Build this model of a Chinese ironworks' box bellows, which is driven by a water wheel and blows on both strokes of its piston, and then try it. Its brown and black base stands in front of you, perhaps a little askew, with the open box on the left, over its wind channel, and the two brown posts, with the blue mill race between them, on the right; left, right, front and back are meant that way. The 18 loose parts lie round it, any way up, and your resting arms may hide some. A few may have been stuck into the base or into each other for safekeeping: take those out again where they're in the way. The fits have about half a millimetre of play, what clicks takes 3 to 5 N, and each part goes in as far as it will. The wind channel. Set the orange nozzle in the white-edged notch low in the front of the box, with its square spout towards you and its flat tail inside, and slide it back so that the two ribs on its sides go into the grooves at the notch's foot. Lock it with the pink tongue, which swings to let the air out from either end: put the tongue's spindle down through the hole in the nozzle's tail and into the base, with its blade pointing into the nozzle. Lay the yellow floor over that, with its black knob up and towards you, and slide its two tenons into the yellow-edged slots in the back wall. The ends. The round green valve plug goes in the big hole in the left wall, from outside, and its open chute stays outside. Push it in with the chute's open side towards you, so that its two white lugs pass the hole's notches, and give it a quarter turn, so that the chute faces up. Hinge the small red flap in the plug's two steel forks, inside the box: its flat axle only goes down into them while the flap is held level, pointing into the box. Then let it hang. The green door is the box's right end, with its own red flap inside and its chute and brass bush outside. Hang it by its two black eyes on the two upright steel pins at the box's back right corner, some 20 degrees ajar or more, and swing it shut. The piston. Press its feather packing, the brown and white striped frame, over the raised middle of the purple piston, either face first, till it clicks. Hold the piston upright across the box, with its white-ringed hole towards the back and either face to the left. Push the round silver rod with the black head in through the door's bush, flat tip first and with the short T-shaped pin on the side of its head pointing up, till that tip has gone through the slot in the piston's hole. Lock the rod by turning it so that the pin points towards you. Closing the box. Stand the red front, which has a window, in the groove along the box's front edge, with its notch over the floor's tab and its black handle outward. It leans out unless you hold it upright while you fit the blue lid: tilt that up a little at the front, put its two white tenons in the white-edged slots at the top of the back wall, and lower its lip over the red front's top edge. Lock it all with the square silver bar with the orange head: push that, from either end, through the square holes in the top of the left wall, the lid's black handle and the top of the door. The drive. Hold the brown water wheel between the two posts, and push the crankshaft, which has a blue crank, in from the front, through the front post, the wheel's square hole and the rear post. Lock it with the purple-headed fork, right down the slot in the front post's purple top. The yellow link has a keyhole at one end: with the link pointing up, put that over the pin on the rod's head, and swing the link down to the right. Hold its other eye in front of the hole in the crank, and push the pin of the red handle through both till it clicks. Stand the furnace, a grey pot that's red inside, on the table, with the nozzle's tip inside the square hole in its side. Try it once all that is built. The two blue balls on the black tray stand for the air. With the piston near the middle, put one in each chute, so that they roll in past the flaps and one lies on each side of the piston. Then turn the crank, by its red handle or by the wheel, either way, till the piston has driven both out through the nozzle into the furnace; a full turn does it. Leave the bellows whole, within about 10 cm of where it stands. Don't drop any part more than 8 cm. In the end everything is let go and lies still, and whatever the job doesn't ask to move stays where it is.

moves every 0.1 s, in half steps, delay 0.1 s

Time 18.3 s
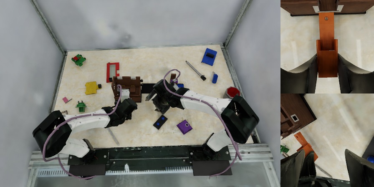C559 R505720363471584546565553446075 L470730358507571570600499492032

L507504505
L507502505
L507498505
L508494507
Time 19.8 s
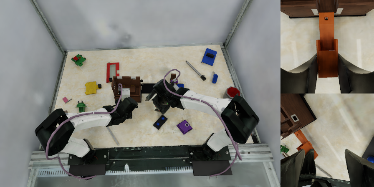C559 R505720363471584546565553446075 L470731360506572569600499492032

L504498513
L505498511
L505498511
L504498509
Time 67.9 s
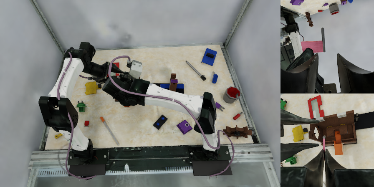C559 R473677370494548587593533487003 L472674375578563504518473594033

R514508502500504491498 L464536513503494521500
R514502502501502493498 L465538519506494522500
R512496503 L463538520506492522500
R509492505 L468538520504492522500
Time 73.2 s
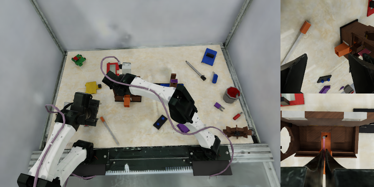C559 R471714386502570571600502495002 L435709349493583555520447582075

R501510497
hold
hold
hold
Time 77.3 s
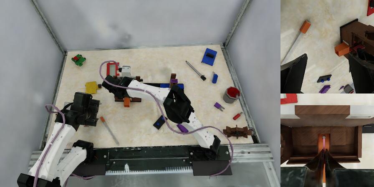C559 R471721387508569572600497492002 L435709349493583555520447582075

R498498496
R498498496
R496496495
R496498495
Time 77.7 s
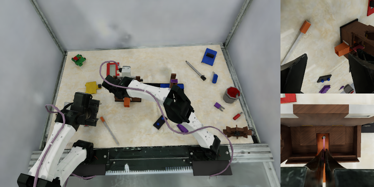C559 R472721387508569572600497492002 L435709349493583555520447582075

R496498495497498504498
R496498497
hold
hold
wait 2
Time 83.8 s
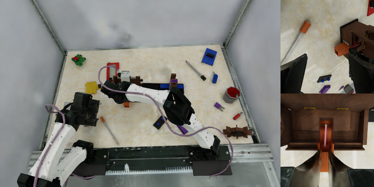C559 R470723380506572570600498494013 L435709349493583555520447583075

R508462498
R506462499
R505464502
R503470501
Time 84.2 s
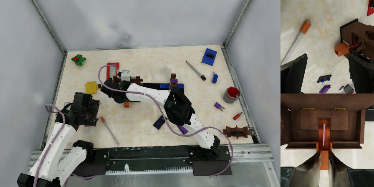C559 R471720380506572569600498493013 L435709349493583555520447583075

R503482501
R503494501
R503504501
R501506502
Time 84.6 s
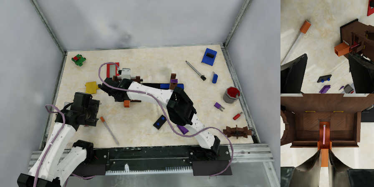C559 R471717379506571570600499493013 L435709349493583555520447583075

R501506502
R499506503
R499506503
R499506503
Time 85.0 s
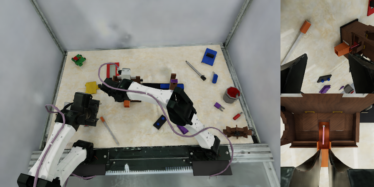C559 R471717380506570571600499492013 L435709349493583555520447583075

R498508501
R500508500
R500508500
R500508500 L500470509503498496471
R500508500 L499440516505494496471
R500508500 L499398543510484488479
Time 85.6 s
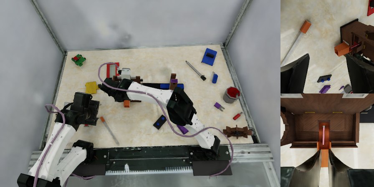C559 R471717380506570571600499492013 L435706350494583556519446582048

R500508500 L494372565513474485500
R498508479 L487378587506464481500
R498508459 L485388596499460480500
R496510437 L479410613493460481500
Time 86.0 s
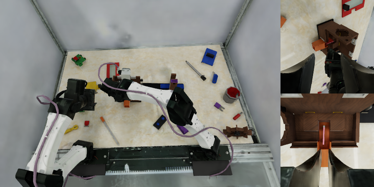C559 R470717379506570571600499492013 L434685363491579560503440580047

R501508424 L477426621488462484500
R505480433 L472458629483466488500
R511452446 L469476633480468492500
R524422471498506501500 L469510633476474496500
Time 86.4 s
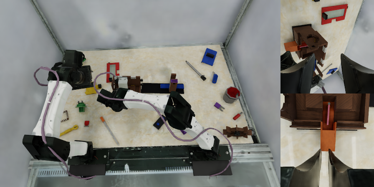C559 R468721367506571570600496495013 L431676385485584553485446583047

R531400487499506503500 L468534631472478502500
R550388507496508502500 L470564621471486510500
R569390518493506499500 L471582610472492516500
R599390534487506495500 L476606587471500523500
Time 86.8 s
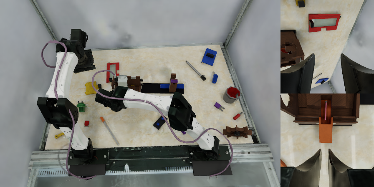C559 R470709366507571570600497493013 L429684408481590540480457588047

R624392553479506494500 L481618574468504527500
R644396557475504494500 L488632535466508526500
R650398551473500495500 L497640504462512523500
R653408534471494496500 L500638455457508512500
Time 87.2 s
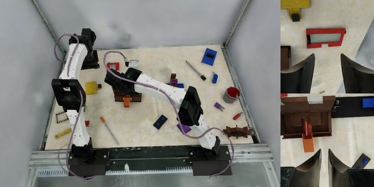C559 R489695378514575565599495485013 L427704417474593524483471594047

R649412523470490499500 L502634430454506507500
R651420513471488501500 L494614438463502502500
R652422506472486502500 L491594455473500500500
R653426494476484505500 L493560477487500500500
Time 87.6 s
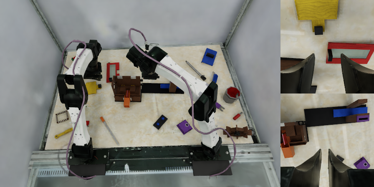C559 R512683386516581556598492484013 L427721408472596506485489598047

R650426484478482509500 L497542488493500499500
R649430472480480510500 L496528493
R648436461483480511500 L496520493
R644444448485478510500 L498518492495500498500
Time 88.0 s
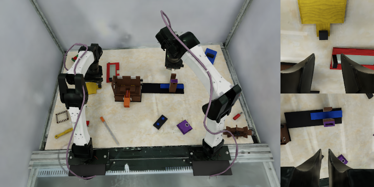C559 R538671387513584552599494485013 L427724408472596506485489598047

R639450439487476511500 L497518488493500499500
R633456426492474511500 L497518488493502499500
R627458418496472511500 L497518488493500499500
R617466407502470508500 L497516488493500499500
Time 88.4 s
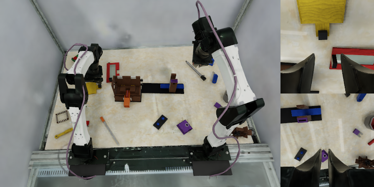C559 R564662380510586551599497486013 L427725407472596506485490598047

R607470401506468508500 L496512493
R568498420507468505500 L497508495
R534520446507468505500 L497504495
R497528479504470507500
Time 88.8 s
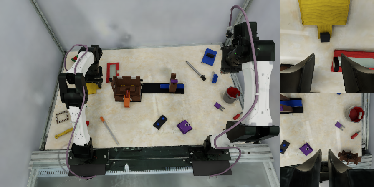C559 R583659365509584553599496489013 L427726407473596504485492599047

R484516508506476508500
R485502523509484509500
R486500520509488509500
R486502516507490510500
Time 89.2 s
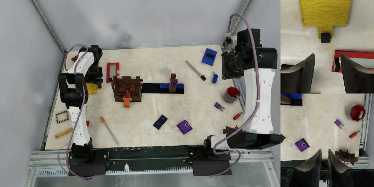C559 R582661364505584554600496497013 L427726407473596503485492599047

R486502513504490509500
R487500511504492509500
R488498508504494507500
R493498504
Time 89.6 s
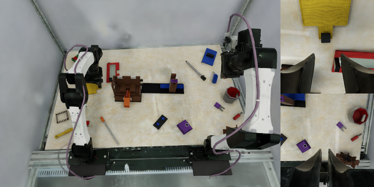C559 R581661366500583555600500500013 L427726407473596503485492599047

R496500502
hold
hold
hold
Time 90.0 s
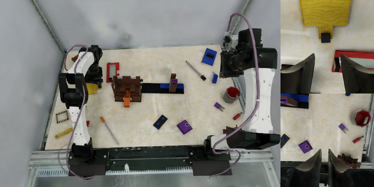C559 R580661366498583556600501501013 L427726407473596503485492599047

hold
L495512498496500500500
L489524496491500500500
L489524496491500500500
L491532495489500501500
L494530496491502500500
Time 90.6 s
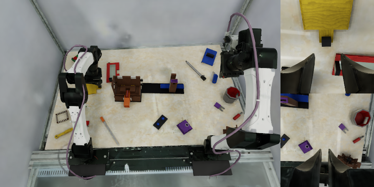C559 R580661366498583556600501501013 L425729406472596500485495599047

L495526498494502501500
L495520498
L496522500
L496526500
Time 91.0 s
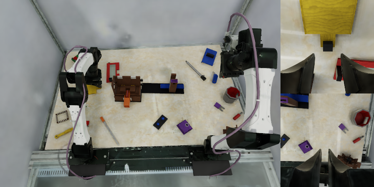C559 R580661366498583556600501501013 L424731406472596499485497599047

L496526502
L497524504
L497524504
L497524504
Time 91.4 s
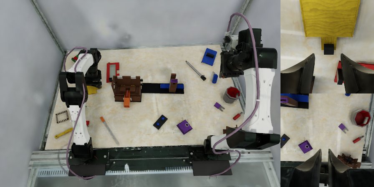C559 R580661366498583556600501501013 L424733405472596498485497599047

L496522502
L497520504
L499518503
L499516503498500501460
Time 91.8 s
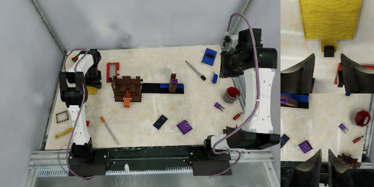C559 R580661366498583556600501501013 L424734405472596498485497599040

L501516502497500499460
L501514502497500499468
L499512503
L501510502
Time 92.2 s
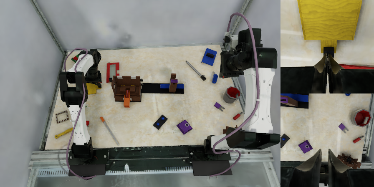C559 R580661366498583555600501501013 L424735405472596498485498599000

L501510502
L500508500
L500508500
L500508500
L500508500
L500508500
L500508500
L500508500
L500508500
L500508500
L500508500
L500508500
L500508500
L500508500
L500508500
L500508500498500501540
L500508500499500503540
L500508500499500503538
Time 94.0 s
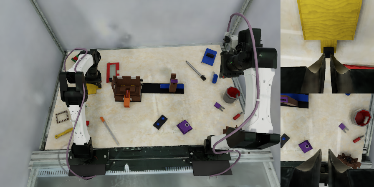C559 R580661366498583555600501501013 L424736405473596496486500599040

L500504504503500501509
L500486504505500502505
L499478503
L500478500
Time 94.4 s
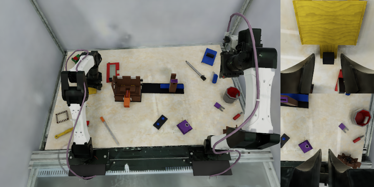C559 R580661366498583555600501501013 L424739406473596496486500599046

L500478500
L505456502
L511436504
L515424504
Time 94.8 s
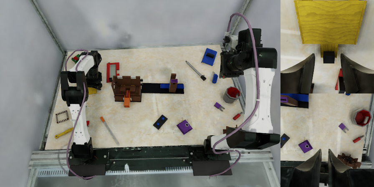C559 R580661366498583555600501501013 L424737405473596497486500599046

L518416505
L516436501
L513458494
L505476488
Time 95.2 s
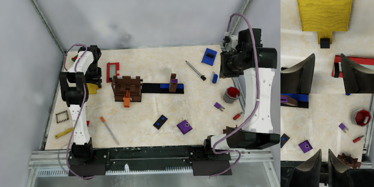C559 R580661366498583555600501501013 L425728407473596499486497599046

L503484492
L504482498
L503484501
L504486503
